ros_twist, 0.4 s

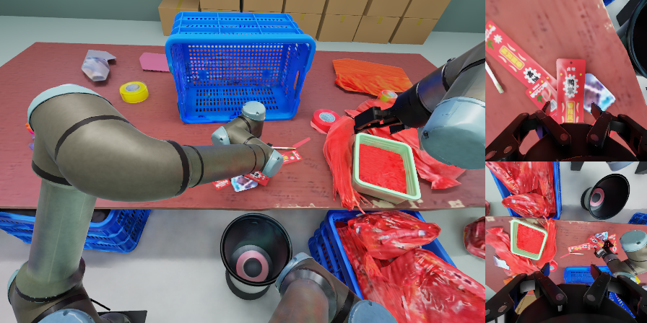R 382 -359 427, 49 2 -87, -4 100 0, 88. L 580 -82 38, 5 1 -100, -87 49 -4, 88. Camera -15 -14 769, 65 -5 -76, -3 -100 4

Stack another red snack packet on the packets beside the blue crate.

right_twist: {linear: {x: 0.000, y: 0.000, z: 0.000}, angular: {x: 0.00, y: 0.00, z: 0.00}}
right_gripper: {position: 0.088}
left_twist: {linear: {x: 0.000, y: -0.001, z: -0.031}, angular: {x: 0.00, y: 0.00, z: 0.00}}
left_gripper: {position: 0.084}
